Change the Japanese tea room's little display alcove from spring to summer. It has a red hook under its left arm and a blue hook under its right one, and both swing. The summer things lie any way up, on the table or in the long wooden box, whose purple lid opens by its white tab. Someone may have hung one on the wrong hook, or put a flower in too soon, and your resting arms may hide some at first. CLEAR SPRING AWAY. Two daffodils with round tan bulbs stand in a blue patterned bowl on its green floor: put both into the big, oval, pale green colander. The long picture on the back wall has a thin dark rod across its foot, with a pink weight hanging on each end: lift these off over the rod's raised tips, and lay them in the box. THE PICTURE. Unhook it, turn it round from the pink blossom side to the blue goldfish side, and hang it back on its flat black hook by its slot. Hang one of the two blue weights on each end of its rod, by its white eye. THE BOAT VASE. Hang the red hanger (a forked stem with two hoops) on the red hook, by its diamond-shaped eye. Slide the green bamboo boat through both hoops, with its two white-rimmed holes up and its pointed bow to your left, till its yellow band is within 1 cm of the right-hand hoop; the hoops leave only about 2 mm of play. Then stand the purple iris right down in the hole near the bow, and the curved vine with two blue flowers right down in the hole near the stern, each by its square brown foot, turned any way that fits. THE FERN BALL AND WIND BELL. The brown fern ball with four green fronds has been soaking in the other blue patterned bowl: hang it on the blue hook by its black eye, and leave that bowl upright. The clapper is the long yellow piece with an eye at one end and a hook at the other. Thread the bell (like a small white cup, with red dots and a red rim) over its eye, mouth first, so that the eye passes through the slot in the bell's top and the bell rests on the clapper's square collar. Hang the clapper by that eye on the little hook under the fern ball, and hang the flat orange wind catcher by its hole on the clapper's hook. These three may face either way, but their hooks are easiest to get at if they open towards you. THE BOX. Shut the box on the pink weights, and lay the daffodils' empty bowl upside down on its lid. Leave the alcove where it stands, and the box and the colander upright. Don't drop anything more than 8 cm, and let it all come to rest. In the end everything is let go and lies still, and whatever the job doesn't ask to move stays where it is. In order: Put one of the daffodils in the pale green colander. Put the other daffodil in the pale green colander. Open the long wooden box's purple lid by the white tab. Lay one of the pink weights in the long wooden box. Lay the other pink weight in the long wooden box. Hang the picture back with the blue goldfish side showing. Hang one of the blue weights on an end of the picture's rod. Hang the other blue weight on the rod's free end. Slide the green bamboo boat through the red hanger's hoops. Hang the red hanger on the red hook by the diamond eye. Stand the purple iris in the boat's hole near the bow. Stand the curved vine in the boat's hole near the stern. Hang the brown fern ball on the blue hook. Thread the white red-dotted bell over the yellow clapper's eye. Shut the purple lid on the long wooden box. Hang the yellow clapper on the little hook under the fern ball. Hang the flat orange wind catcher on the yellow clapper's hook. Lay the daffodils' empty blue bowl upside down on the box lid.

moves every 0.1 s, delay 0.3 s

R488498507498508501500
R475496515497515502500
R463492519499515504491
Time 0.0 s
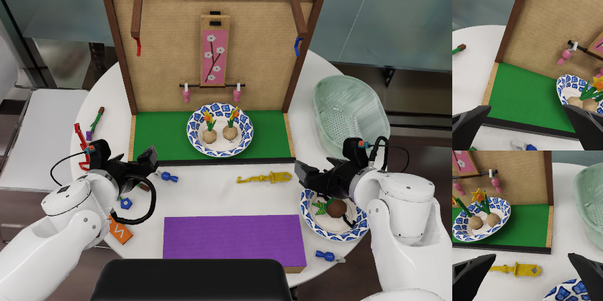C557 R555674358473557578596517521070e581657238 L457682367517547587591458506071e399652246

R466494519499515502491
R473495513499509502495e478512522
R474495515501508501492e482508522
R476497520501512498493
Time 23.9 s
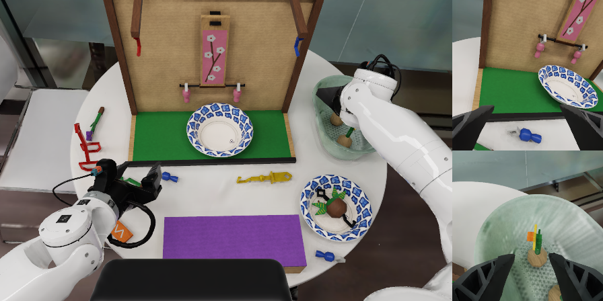C557 R584676403526569568593501463033e601622289 L462680356527537589594472483064e391644240

R489490481503489500500 L511499482505508505493
R483486475504484501500 L513497477509511508493
R490490482503489500500 L510500482505508505500
R489491482503489500500 L510501482505508505495
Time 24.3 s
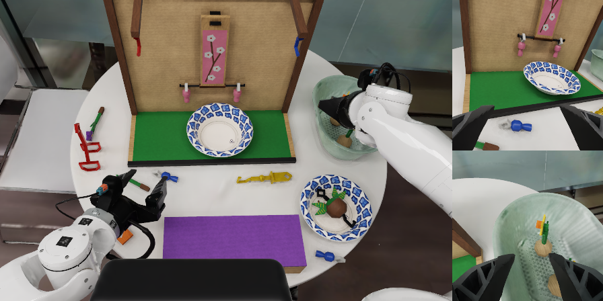C557 R578672395511566575598504481033e608616279 L467678348535530589594484469061e387639238

R483487475504484500500 L514497478509511508495
R491491481502490499500 L510501482505508505500
R489491481502489500500 L510500483505508504500
R483487475504484501500 L514498479509510507500
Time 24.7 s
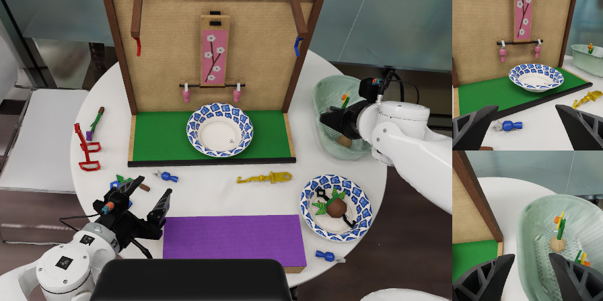C557 R573667386495561579600505502033e613608270 L472677340545525586589498454054e384634238

R491491482503490500500 L510501484506507505500
R489492481502489500500 L510501484505508505493
R483488474504484501500 L513500479509511508493
R491491482503490500500 L510502484506507505500
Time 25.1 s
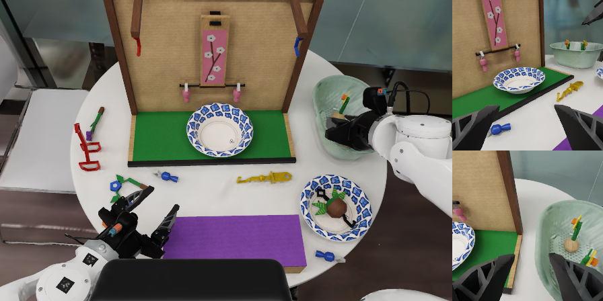C557 R569662379483558580598505518033e616600262 L476677334552520583583509445054e382631237

R490493481502489500500 L510503485505507505495
R483487474504484501500 L513502481509510507495
R491492481503490500500 L508502486506507505500
R490492481502489500500 L508504486506507505500
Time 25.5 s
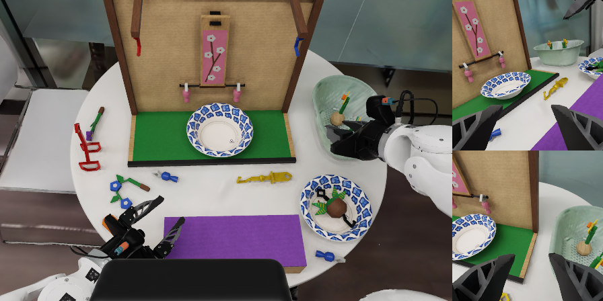C557 R563658370466554577593505537033e616593256 L481676327561517578574523437046e381629238

R484488474503484500500e496476490 L512504481509511508500
R491491483503490500500e497481494 L508504486505507505500
R489491482503489500500 L508504488506507505492
R484487474504484501500 L512505483510510508492
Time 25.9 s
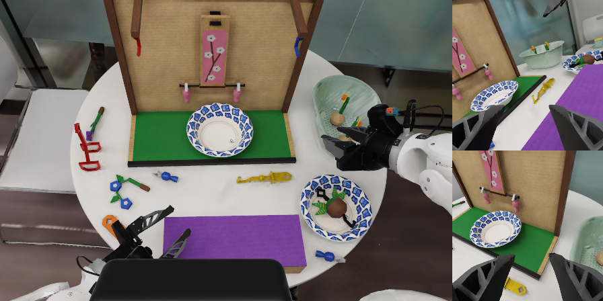C557 R559653360451550571583503555033e615586251 L486677320569514571562538431043e381629238

R490491482502490500500 L508505488506507505500
R497497495 L508505488506507505500
R498499499 L511506484511510508500
R498499500 L513509482511512508500
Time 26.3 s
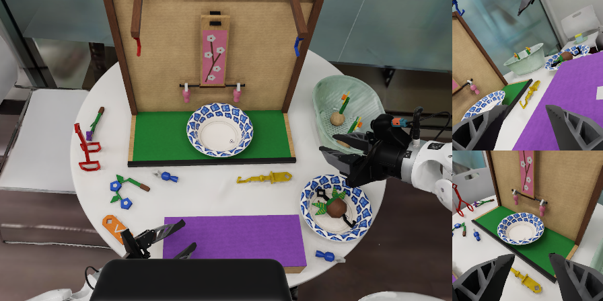C557 R555650353440547565574500568033e614580248 L489679315575514564551549430036e381629238

R498499500 L513510483511512508500
R498499500 L512511484511511509500
L511512484511511509500
R498499500 L511513485512511509500
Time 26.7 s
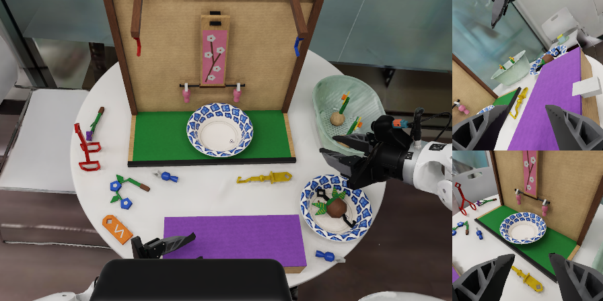C557 R555650352440547564573500568033e614579247 L495681308584514553532567433036e381630239

L510514485512511509500
L506508491506507504500
L505507493505506504500
L506510492507507506500
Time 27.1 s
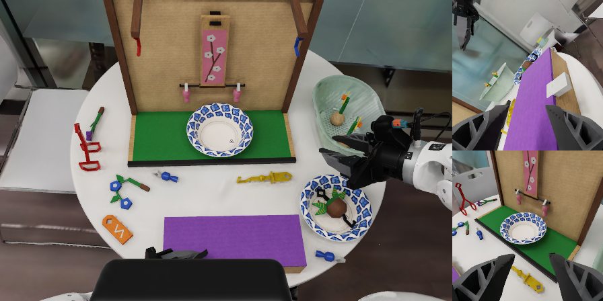C557 R555649352440547564573500568033e614579247 L500686301589518541511581442036e382632240

L506510492507506505500
L503505496504504503500
L502504496503503502500
L503505496504503503500
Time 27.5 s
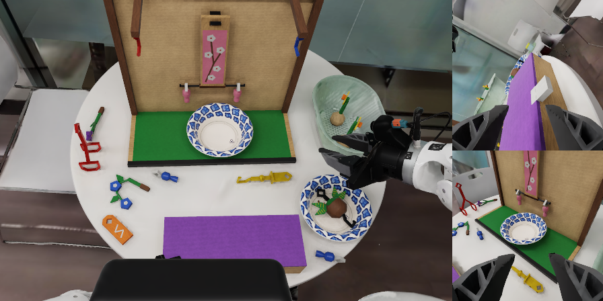C557 R555649352440547564573500568033e614579247 L502690298591520535500586449036e383634241

L503506495503504503500
L503505496503504503500
L502506497503503503500
L503505496503503502500
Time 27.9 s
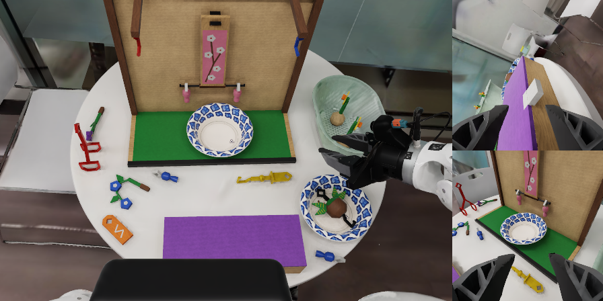C557 R555649352440547564573500568033e614579247 L503692297592522531494588453036e384635241

L502504497503502502500
L501502499
hold
hold
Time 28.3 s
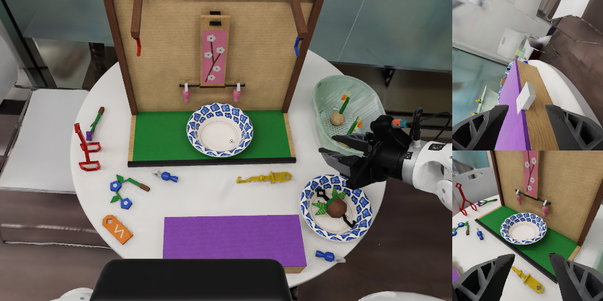C557 R554649352440547564573500568033e614579247 L504693295593524529489590458036e385636242

hold
L513504505500500500494
L526508511500500500494
L527507511500500499491
L523507508500500500493
L513489507492500498494
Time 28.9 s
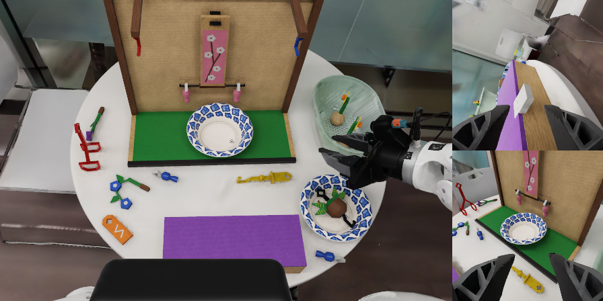C557 R554649352440547564573500568033e614579247 L509695298593525528489590458031e387640242

L504469507485500495500
L500460512484499495500
L500461515484498495500
L499463519484497495500
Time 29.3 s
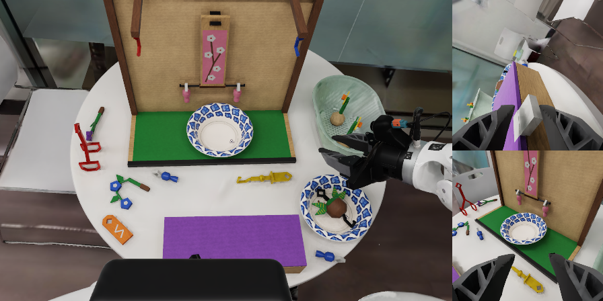C557 R554649352440547564573500568033e614579247 L515692300593525525492584447023e392645244

L499465522483497496500
L499469526483496497500
L499471529484495497500
L500475531484495498500
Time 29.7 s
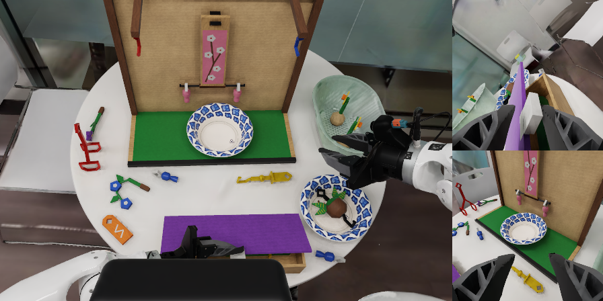C557 R554649352440547564573500568033e614579247 L515678307594525522499566425023e390643249

L499477533484495499500
L499482536484495499500
L499486537483495500500
L499492524491496501500
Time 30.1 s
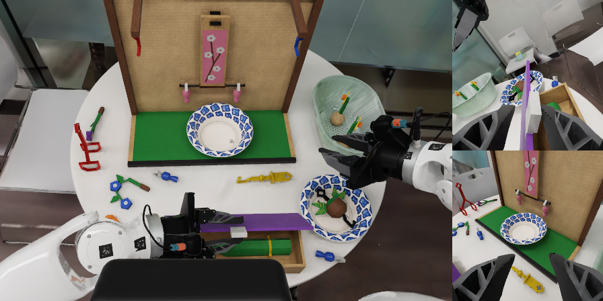C557 R554649352440547564573500568033e614579247 L514668318593528521507544410023e392645256

L499495522493497501500
L499499522489497501500
L498497525490496501500
L499498515494498501500
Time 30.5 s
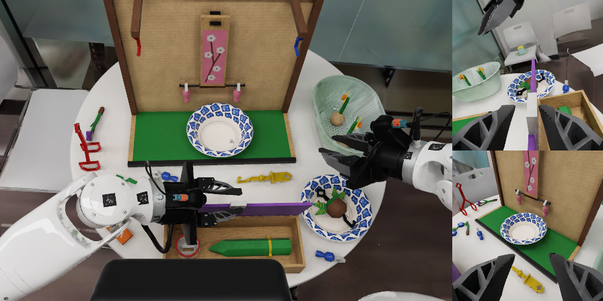C557 R554649352440547564573500568033e614579247 L514665328592533520511526404023e397648264

L499499513496499501500
L499501513494499501500
L499502512495498501500
L500501510496498501500
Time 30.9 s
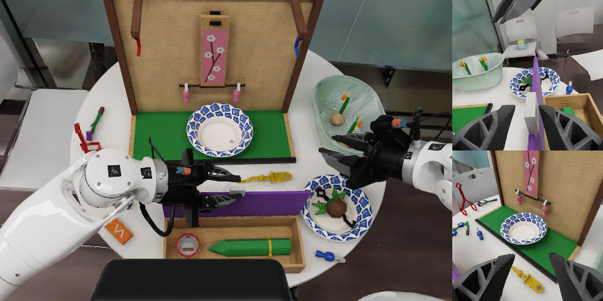C557 R554649352440547564573500568033e614579247 L514664335591537519514516402023e400649269

L500501508496499501500
L500501508496500501500
L500501508496499501500
L500501508496499501500
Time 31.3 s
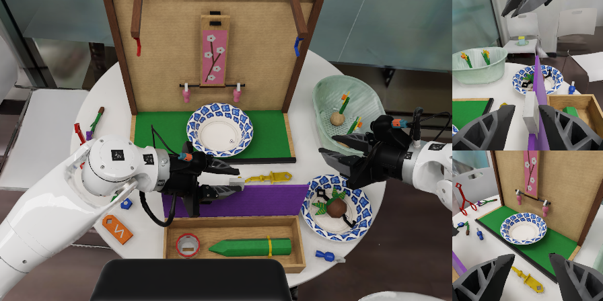C557 R554649352440547564573500568033e614579247 L513665339590539518516509402023e402649273

L500500505
L499500503
hold
hold
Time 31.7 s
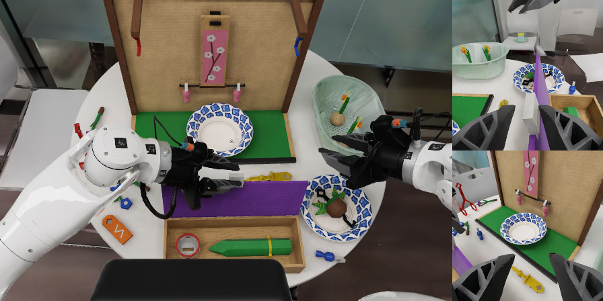C557 R554649352440547564573500568033e614580248 L513665342590541516516504401023e404649275

hold
R492506511500504500500 L492497498500500500508
R484512522500509500500 L484493495500500500508
R477514524499509501500 L480490495
R484508514499505501500 L488493497
R485508514500505501500 L484494499501498500500
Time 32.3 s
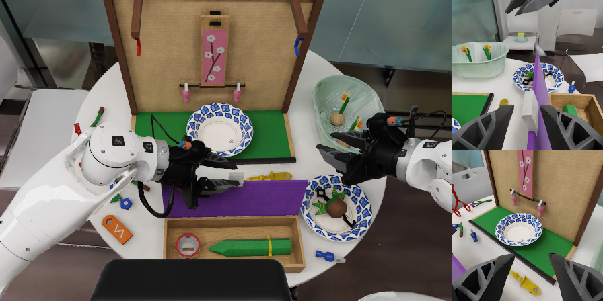C557 R552652357445547569578499563033e615583250 L510664341590541516516504401029e402647275

R484513522500509500500 L476492499500497500500
R477515524499509500500 L471490501500496500500
R485508514499505501500 L482493500
R486507516500505501500 L480496502500495501500
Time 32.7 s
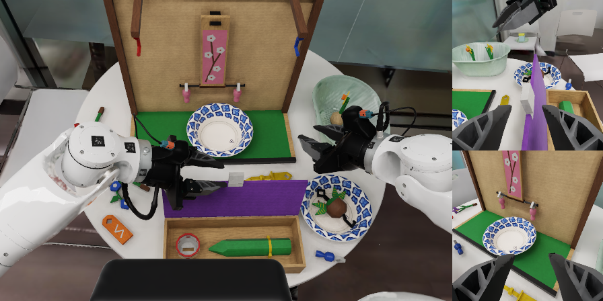C557 R545656366453548575585499553033e616594258 L502661340589541518518504402030e396644271

R486512524500509499500 L472495504499492501500
R478514526499510501500 L467494507499490501500
R487508516499506501500 L480496504500494500500
R487510515499505501500 L479496503500494500500
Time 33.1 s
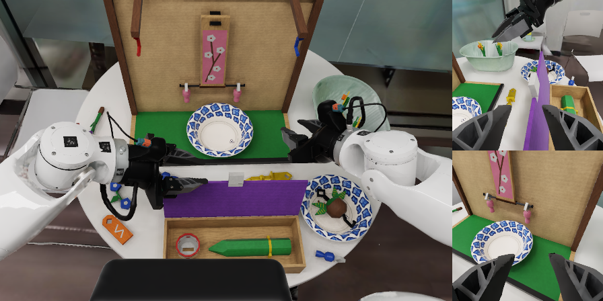C557 R538661374462548579590499544033e614607266 L492659341587542524526503403030e390641265

R486514523500509499500 L471495505499492500500
R479516525499510500500 L466495507500490501500
R487510516499506501500 L479497504500494501500
R487510516499506501500e480525515 L480496503500494501500
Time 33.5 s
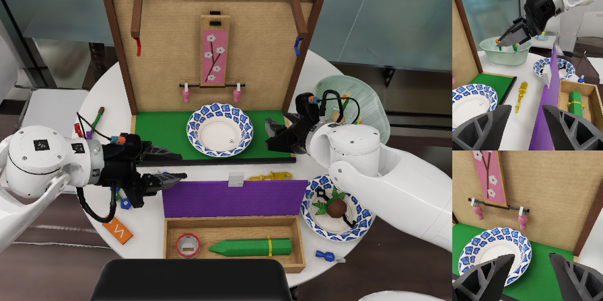C557 R532665382471548583594500533033e608620276 L482657343584542533536501407030e385636258

R486514523499509499500e471530521 L472494505499492501500
R478516525499509501500 L466494506499491501500
R488510516500506500500 L479496504500494501500
R488511516499506500500 L479497503500494501500
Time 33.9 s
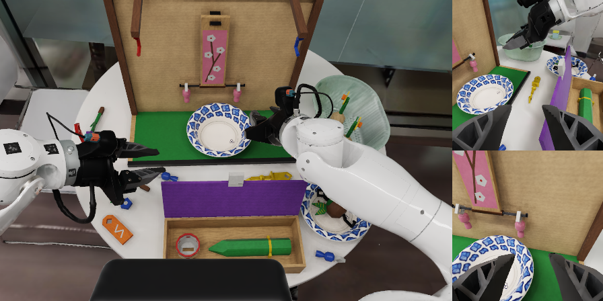C557 R525669390481549585598500522033e599631284 L471655344580544542546501411030e381631251

R486514523499509500500 L472495504500492500500
R479516525499510500500 L466494507500490501500
R488511516499506500500 L479496504500494501500
R495505505 L478496504500494500500
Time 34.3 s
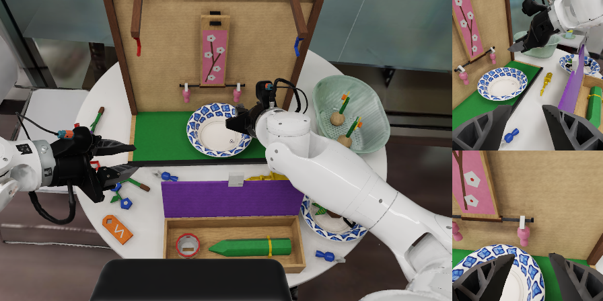C557 R519674399490549586599500511033e588639292 L460654346575544550555501417030e379626245

R502502501 L471495505499492500500
L468494506499491501500
L479496504500494501500
L484497503500495500500
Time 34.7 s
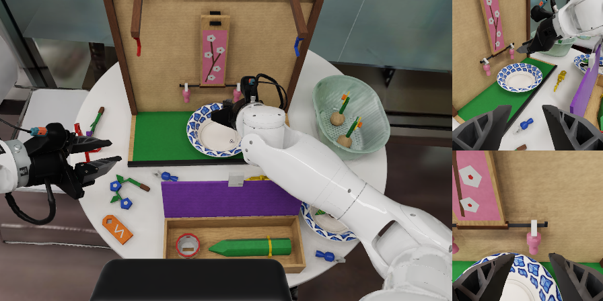C557 R515676402495550586600500506033e580642296 L449652348569545557564500423030e379626239

L483498503499495500500
L483497503499495500500
L486497502500496500500
L490498502500497500500
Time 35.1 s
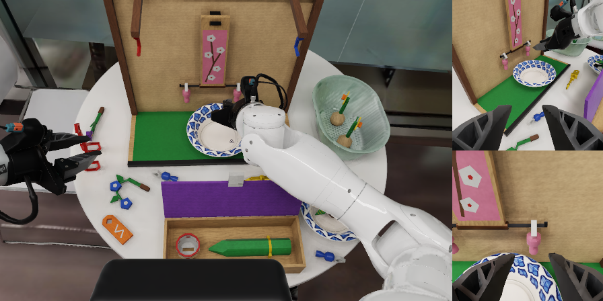C557 R515676402495550586600500506033e580642296 L441650349563546562570500429030e380626235

L491499502
L492499502500498501500
L493499501500497501500
L494499501
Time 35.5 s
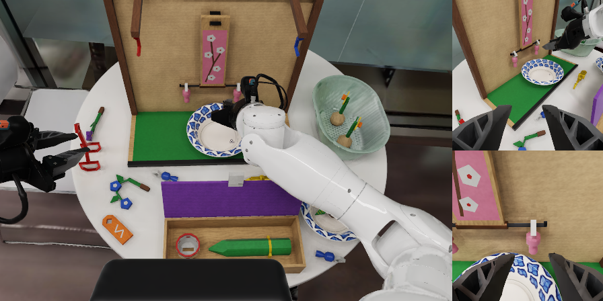C557 R516676402495550586600500506033e580642296 L437650350561546564573500431030e381627234

L494499501500498500500
L494499501
L497500501
hold
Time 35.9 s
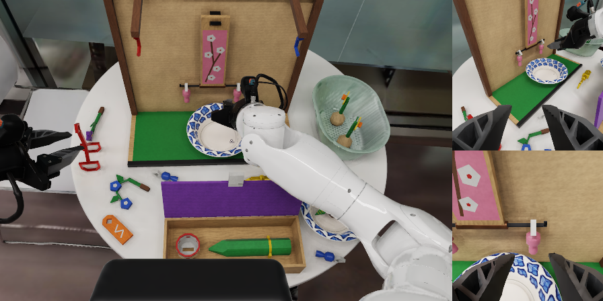C557 R516676402495550586600500506033e580642296 L434649350559547566575500434030e381627233

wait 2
R501505510
R501510517
R501509518
R500507513500501499500
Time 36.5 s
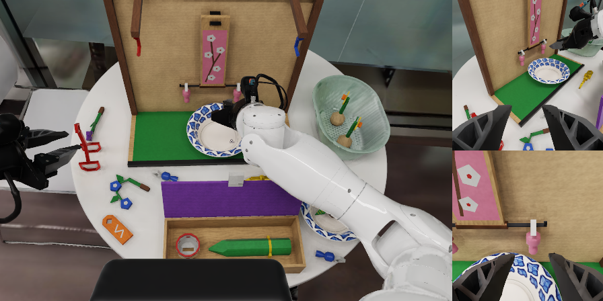C557 R516677404494550586600500506033e579642297 L433649350558547567575500434030e381627233

R500505511
R499504509
R500503508
R499503506
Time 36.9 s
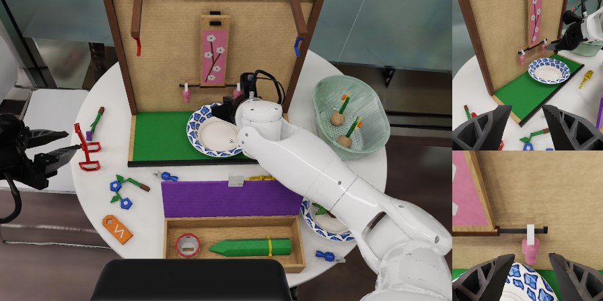C557 R516681410496550586600500505033e576642299 L433649350558547567575500434030e381627233

R499503506
R499502506
R499502506
R499502505
